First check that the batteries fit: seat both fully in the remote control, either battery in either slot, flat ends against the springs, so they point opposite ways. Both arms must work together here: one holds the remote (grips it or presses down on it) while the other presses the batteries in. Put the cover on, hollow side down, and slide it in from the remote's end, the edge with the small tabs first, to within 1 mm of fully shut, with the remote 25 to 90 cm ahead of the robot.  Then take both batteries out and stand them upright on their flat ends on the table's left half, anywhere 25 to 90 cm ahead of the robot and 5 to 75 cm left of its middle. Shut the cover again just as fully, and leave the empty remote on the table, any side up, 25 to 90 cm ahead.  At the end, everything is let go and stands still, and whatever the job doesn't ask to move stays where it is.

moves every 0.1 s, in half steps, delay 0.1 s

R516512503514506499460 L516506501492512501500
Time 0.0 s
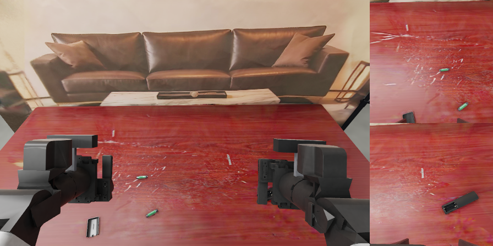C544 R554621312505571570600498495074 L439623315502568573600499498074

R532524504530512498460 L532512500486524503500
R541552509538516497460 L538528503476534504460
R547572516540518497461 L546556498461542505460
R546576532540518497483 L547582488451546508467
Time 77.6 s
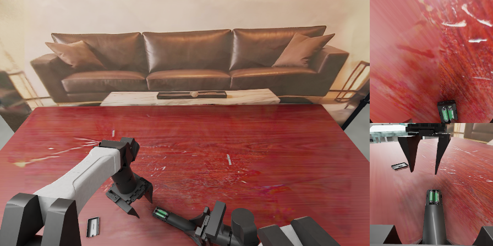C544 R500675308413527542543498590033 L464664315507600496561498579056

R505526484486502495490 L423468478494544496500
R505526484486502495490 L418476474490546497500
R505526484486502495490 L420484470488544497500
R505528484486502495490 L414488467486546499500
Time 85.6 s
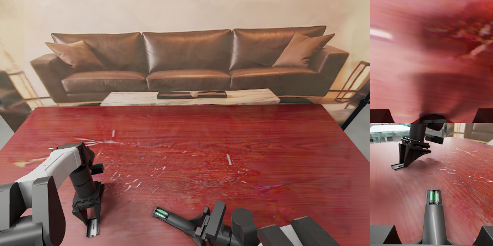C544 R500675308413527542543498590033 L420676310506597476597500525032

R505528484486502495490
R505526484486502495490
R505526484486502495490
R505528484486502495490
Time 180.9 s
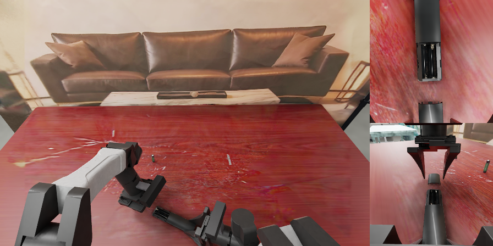C544 R500675308413527542543498590033 L460676332534592483454500411053

R505526484486502495490 L498516498496494498500
R505528484486502495490 L498516498496494498500
R505528484486502495490 L500516498496494500500
R505528484486502495490 L500508500498494498500
R505526484486502495490 L502500502500496498500
R505528484486502495490 L502500502500494498495
R505528484486502495490 L502500502500494498495
R505528484486502495490 L502500502500494498489
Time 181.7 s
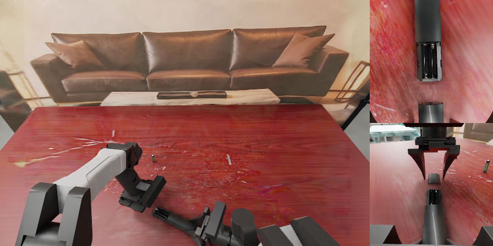C544 R500675308413527542543498590033 L460676332534592482455500411048

R505528484486502495490 L502500504500496496489
R505528484486502495490 L502500504500496496495
R505528484486502495490 L504500504500496496489
R505526484486502495490 L504500504502496496489
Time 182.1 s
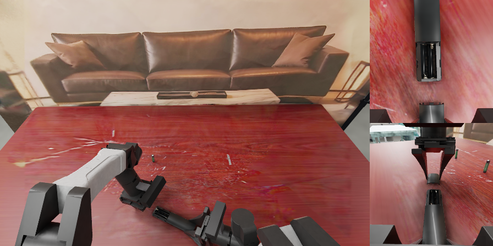C544 R500675308413527542543498590033 L459676331534592482455499411035

R505526484486502495490 L504500506502496496489
R505528484486502495490 L504500504500496498491
R505528484486502495490 L504500504500496498495
R505528484486502495490 L502500504500496498495
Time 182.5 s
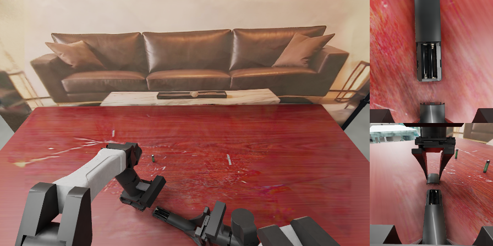C544 R500675308413527542543498590033 L459676331534592482455500411032

R505526484486502495490 L502500504502496498495
R505528484486502495490 L502500504500496498505
R505528484486502495490 L502500504
R505528484486502495490 L502500504
R505528484486502495490 L502500504
R505526484486502495490 L504500504
R505528484486502495490 L502500504
R505528484486502495490 L502500504
R505528484486502495490 L506468504504500500500
R505528484486502495490 L508434507508504503500
R505528484486502495490 L522416500508502501500
R505526484486502495490 L535400495510500497500
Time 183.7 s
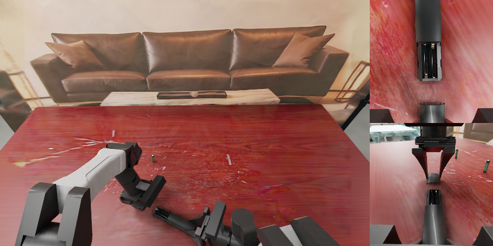C544 R500675308413527542543498590033 L460676332534592483455500411032

R505526484486502495490 L558410478510498497500
R505528484486502495490 L579422464510496495500
R505528484486502495490 L565440467508494495500
R505528484486502495490 L563458467506492494500
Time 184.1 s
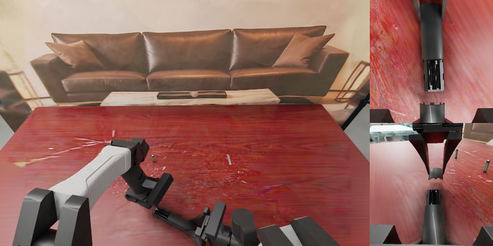C544 R500675308413527542543498590033 L467668329534593484453502412032

R505526484486502495490 L558466480508490495500
R505528484486502495490 L545466491510490495500
R505528484486502495490 L544468495513494493500
R505528484486502495490 L540472499513494493500
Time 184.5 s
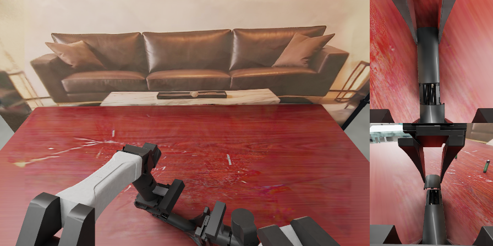C544 R500675308413527542543498590033 L474669324534593483455501411032

R505528484486502495490 L528482500508494495500
R505528484486502495490 L522488502506494494500
R505528484486502495490 L516490503506496494500
R505526484486502495490 L512494501504496496500
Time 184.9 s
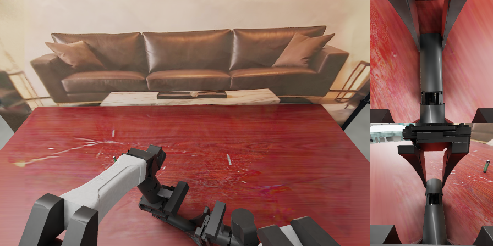C544 R500675308413527542543498590033 L477671324534593485456502410032

R505526484486502495490 L512496499
R505526484486502495490 L512496499502498496500
R505528484486502495490 L508494501
R505528484486502495490 L502492504500496496500
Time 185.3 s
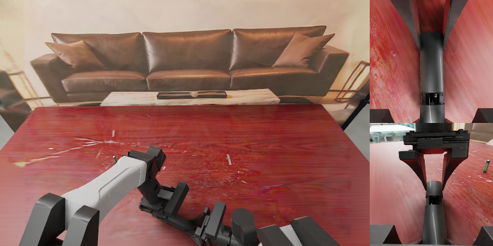C544 R500675308413527542543498590033 L477672324535593486456502410032

R505528484486502495490 L502490504
R505528484486502495490 L502490504
R505528484486502495490 L504490502
R505528484486502495490 L504490502
R505526484486502495490 L504490502
R505528484486502495490 L504490502
R505528484486502495490 L504490502
R505528484486502495490 L504492502
R505528484486502495490 L502492502
R505526484486502495490 L500492504
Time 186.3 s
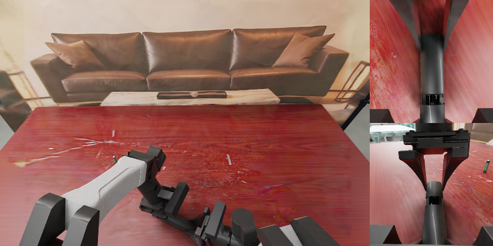C544 R500675308413527542543498590033 L477672324536592485457503410032

R505526484486502495490 L500492504
R505528484486502495490 L500492504
R505528484486502495490 L500492504
R505528484486502495490 L500492504
R505526484486502495490 L504488502500500504500
R505528484486502495490 L506484500499502508500
